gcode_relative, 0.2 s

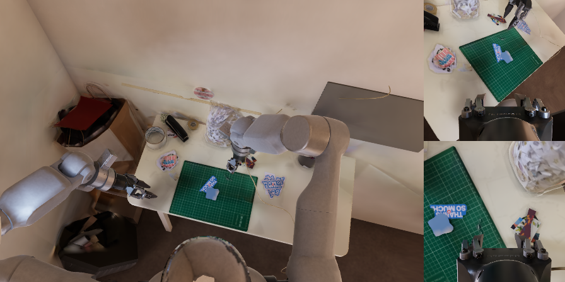R 494 -131 53, 1 1 -100, 73 -68 0, 60. L 382 181 134, 0 -64 -77, -76 -50 41, 55. Camera -31 -2 1362, 44 -3 -90, -4 -100 1

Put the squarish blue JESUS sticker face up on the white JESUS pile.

T1 G91 G1 X-19.4 Y19.3 Z-5.5 A0.0 B0.0 C5.2 S60.9
T2 G91 G1 X0.0 Y0.0 Z0.0 A0.0 B0.0 C0.0 S56.7
